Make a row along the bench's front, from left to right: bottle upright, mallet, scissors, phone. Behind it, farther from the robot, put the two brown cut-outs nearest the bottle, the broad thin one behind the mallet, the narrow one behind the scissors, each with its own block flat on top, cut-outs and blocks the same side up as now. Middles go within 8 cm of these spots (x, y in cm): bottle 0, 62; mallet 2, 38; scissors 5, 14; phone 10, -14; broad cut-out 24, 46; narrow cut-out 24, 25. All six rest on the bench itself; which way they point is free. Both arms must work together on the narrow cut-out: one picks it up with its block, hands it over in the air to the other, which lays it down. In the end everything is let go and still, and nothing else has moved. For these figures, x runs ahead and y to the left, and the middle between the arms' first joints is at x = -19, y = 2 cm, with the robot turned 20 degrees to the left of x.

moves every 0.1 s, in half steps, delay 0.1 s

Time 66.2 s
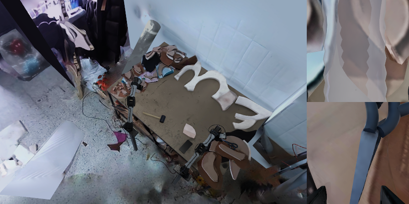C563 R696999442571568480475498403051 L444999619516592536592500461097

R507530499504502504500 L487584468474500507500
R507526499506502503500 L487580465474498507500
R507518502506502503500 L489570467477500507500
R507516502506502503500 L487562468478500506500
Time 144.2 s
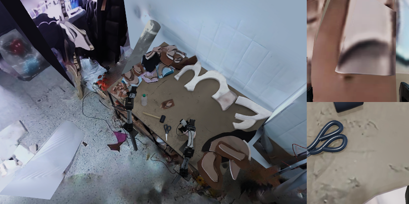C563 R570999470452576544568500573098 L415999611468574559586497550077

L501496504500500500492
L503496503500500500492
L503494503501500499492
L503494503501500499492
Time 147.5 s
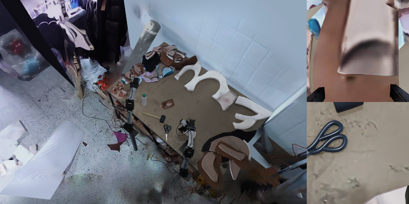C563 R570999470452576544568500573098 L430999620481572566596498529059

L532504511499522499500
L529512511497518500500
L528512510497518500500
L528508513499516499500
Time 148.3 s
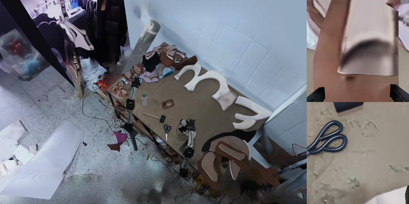C563 R570999470452576544568500573098 L436999623488573567598499518059

L511500503500510497500
L510500502500508497500
L510500502500508497500
L508500503500506497500
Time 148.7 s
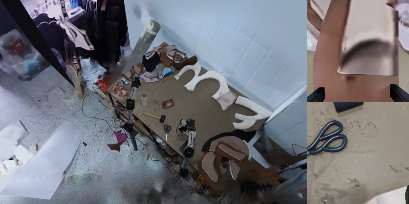C563 R570999470452576544568500573098 L436999623489573568599499517059

L508500503500506497500
L508500503500506497500
L508500503500506497500
L508500503500506497500
L507500502501506499500
L504500502
hold
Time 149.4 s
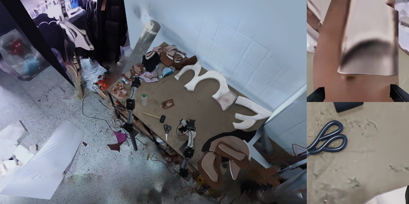C563 R570999470452576544568500573098 L437999623491573568599498515059

hold
hold
hold
L529494493501512499500
L557488483503524500500
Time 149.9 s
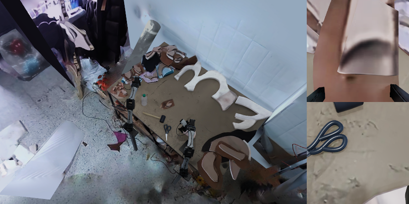C563 R570999470452576544568500573098 L438999623492573568599498513059

L556488481500522500500
L571478474503528500500
L572460472506530500500
L572456469506532500500
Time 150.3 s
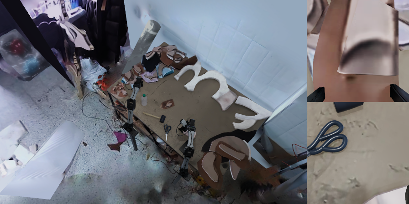C563 R570999470452576544568500573098 L447999621500575566600499501059

L581448467507536499500
L585446463507538499500
L581448464507536499500
L583450460504538499500
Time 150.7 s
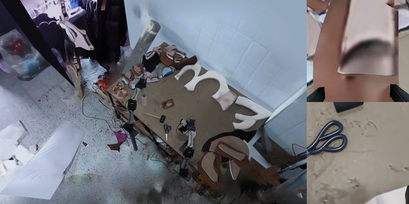C563 R570999470452576544568500573098 L460999618511574566599500484059

L581452456504538499500
L574450457504536499500
L577444454507536499500
L576440450509538498500
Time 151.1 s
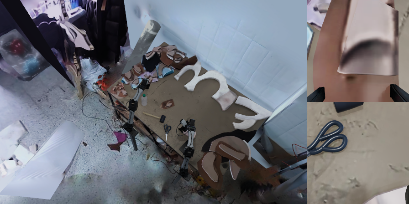C563 R570999470452576544568500573098 L473999613523575562594500466059

L572438451507536496500
L571438444507538496500
L571444438507538496500
L565448438507536496500
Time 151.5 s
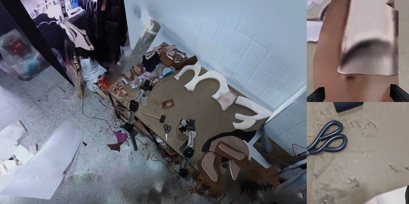C563 R570999470452576544568500573098 L485999606533575557586500449059

L566450429506538497500
L563462424503538497500
L557472423501536499500
L555480418500538500500
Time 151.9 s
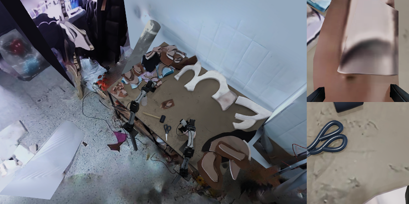C563 R570999470452576544568500573098 L497999597545573551574501433059

L555480415500538500500
L552478415501538499500
L552476409501538499500
L551476408501538499500
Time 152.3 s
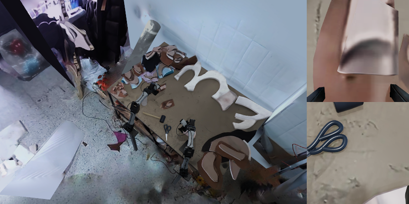C563 R570999470452576544568500573098 L506999587552574543562502422059

L548476410503538497500
L545480407500538497500
L543482407500538497500
L541482408500538497500
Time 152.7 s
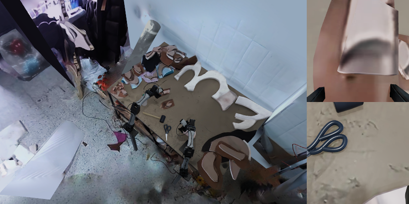C563 R570999470452576544568500573098 L515999575559574532546502411059

L538484406500538497500
L534486401500540497500
L531486404500538497500
L529486401500538497500
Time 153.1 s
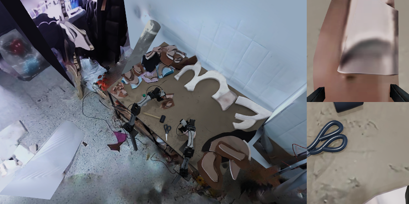C563 R570999470452576544568500573098 L523999561564575519527502404059

L527488399500538497500
L523490401500538497500
L520490400500538497500
L517492400500538497500
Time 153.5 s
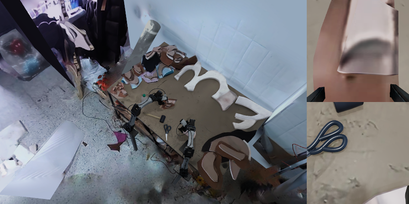C563 R570999470452576544568500573098 L528999549565575509511503401059

L516492402500538497500
L513492399499538496500
L512494397499540496500
L508494398499538496500
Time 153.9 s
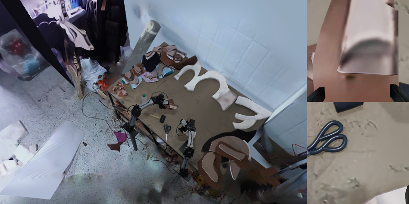C563 R570999470452576544568500573098 L532999536565576497492503400059

L510494399499538496500
L509494397499538496500
L508494398499538496500
L506494403499538496500
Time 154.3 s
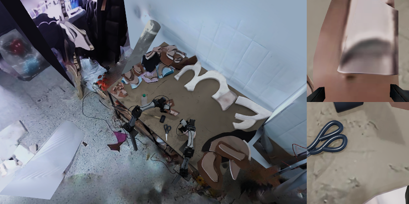C563 R570999470452576544568500573098 L535999521563576485474503404059

L504494410499534496500
L501494421497530497500
L498496432496526498500
L494494449496518498500
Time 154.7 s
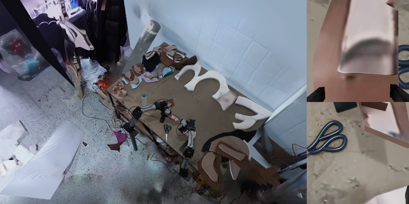C563 R570999470452576544568500573098 L538999509561576476458505409059

L491496457494516500500
L491500460493514501500
L491500460493514501500
L491502460493512504500
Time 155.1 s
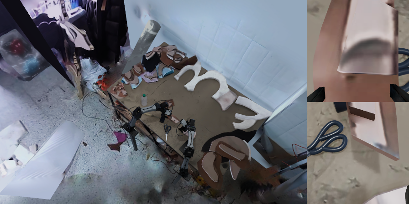C563 R570999470452576544568500573098 L539999505560575473452506412059

L490504463493512504500
L489506464493510504500
L490506466493510504500
L489506470493508504500
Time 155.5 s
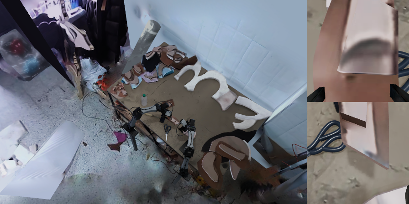C563 R570999470452576544568500573098 L539999501559575470449507414058

L488506475491508505500
L488508481491506505500
L488508484491504505500
L488506484491504505500
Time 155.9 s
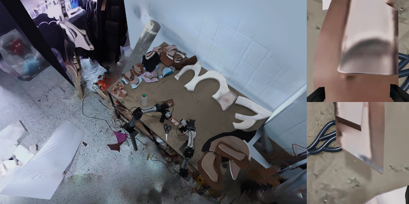C563 R570999470452576544568500573098 L539999500559575469447507416058

L488506484491504505500
L487508485491504505500
L487506485491502505500
L488508487491502505500
L488508487493502507500
L488508487493502507500
L488508487491502505500
L488506487491502505500
L488508487491502505500
R482516516 L488508487493502507500
R462532532 L488508487493502507500
R460540539 L488508487491502505500
R451556544 L488506487491502505500
R457566545496504501500 L488508487491502505500
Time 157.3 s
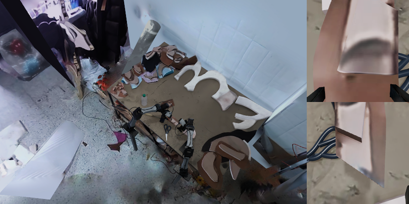C563 R565999474451575545567499574098 L539999500559575469447507416058

R464564544496506501500 L488508487491502505500
R476550536497506500500 L488508487491502505500
R480544532 L488506487491502505500
R485540528 L488508487491502505500
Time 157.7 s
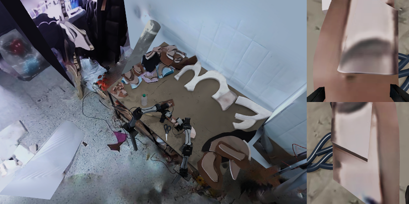C563 R560999478451575545567500574098 L539999500559575469446507416058

R485542525 L488508487493502507500
R485544522 L489508488494502505500
R486542518 L489508488494502505500
R488540516 L491508490494502505500
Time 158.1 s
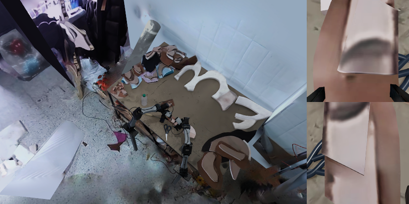C563 R557999481451574546568500573098 L539999499558575468446506416058

R489538515 L491508490494502505500
R489540515 L491508490494502505500
R488540514 L491506490494502505500
R491538511 L491506490494502505500
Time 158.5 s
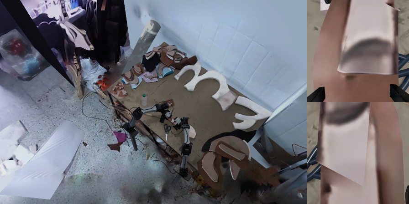C563 R556999483451574546568499573098 L539999499558575468446506416058

R494532508 L492506491496502504500
R498530507 L493506493
R498528507 L493506493
R500528506 L493506493
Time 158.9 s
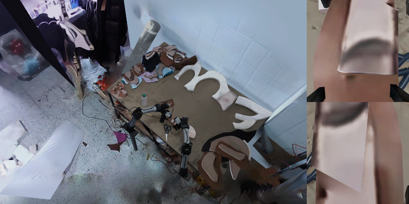C563 R556999483451574546568499573098 L539999499557575467446505416058

R500528506 L493504493
R498528504 L493506493
R498528504 L493506493
R500528506 L493506493
R500528506 L493506493
R500528506 L493504493
R500528506 L495504494
R500528506 L496502496
R498526504 L497502497
R497516503 L497502497
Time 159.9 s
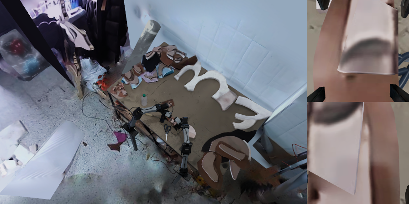C563 R556999484452575546568500573098 L538999498557575466446504416058

R497506500 L497502497
L497502497
L497502497
L497502497
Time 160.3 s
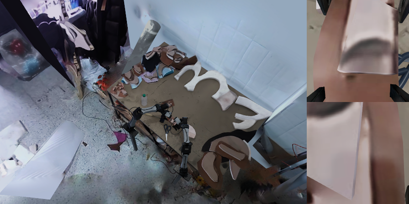C563 R556999484452576545569500573098 L538999498557575466446504416058

hold
hold
R497496500
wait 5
R501492501
R501488501
R503482503
R504480502
R504480502
